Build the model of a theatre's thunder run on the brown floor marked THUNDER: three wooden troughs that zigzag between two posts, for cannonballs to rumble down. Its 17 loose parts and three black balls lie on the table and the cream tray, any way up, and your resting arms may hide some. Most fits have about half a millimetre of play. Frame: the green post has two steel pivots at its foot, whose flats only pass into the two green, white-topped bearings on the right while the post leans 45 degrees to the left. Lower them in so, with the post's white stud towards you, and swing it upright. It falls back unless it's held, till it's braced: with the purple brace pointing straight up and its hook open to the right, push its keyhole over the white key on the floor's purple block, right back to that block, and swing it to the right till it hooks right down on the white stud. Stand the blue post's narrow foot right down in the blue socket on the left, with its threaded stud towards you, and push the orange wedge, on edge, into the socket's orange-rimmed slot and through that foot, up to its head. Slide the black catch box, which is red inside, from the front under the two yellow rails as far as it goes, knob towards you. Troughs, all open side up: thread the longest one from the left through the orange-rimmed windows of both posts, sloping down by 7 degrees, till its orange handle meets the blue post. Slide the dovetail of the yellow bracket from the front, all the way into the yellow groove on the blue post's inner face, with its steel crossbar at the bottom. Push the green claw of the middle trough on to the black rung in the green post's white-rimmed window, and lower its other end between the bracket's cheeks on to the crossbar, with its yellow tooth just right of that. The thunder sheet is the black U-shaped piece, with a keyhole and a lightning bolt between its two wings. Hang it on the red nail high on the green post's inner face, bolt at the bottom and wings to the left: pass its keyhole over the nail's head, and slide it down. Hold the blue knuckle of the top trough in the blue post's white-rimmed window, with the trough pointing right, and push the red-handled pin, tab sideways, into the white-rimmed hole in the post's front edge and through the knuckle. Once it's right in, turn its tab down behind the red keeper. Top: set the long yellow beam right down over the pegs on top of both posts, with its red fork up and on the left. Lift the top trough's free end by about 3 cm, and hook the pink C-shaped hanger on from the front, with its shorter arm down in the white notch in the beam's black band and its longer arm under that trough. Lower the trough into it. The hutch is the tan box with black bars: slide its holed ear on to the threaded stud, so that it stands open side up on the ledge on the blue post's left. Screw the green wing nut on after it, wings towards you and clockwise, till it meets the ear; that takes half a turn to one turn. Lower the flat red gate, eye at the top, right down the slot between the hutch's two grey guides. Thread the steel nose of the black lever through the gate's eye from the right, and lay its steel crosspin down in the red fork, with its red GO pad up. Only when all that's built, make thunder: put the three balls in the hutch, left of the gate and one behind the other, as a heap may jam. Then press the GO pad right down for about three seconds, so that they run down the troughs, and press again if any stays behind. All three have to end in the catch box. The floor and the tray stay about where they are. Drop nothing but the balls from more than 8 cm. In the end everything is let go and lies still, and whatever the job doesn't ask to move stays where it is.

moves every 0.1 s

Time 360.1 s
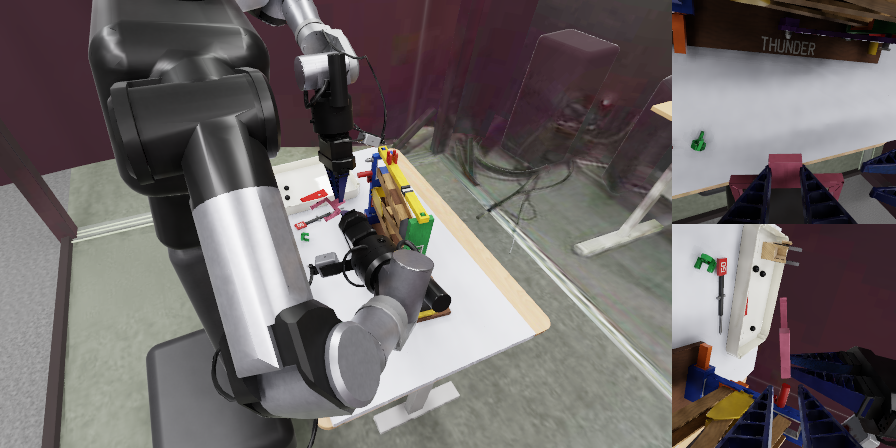C546 R503651403464534587465409521021e492596292 L502655419512594468537466414023e468566497

hold
hold
R498502507
R496504513500499500500
R495504513
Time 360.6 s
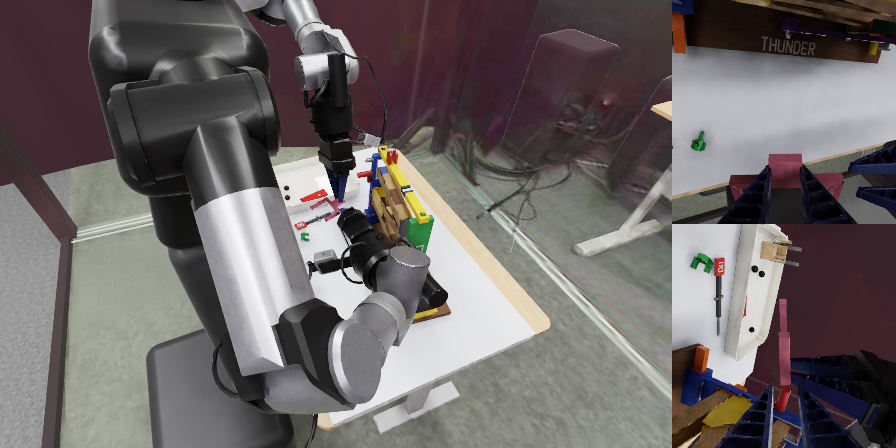C546 R502652406464534587465409521021e493598294 L502655419512594468537466414023e468566497

R497503510
R496503508
R496503507
R497502506
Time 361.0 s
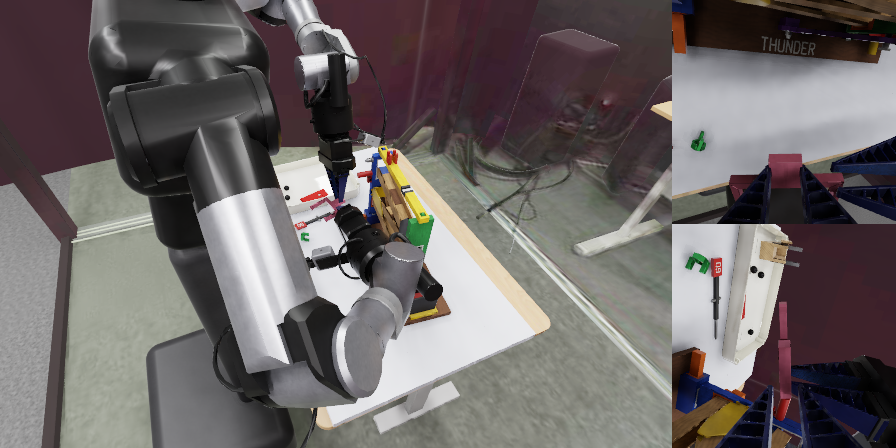C546 R501654409464534587465409521021e493599296 L502655419512594468537466414023e468566497

R498502506
R498503506
R497503506
R498501504
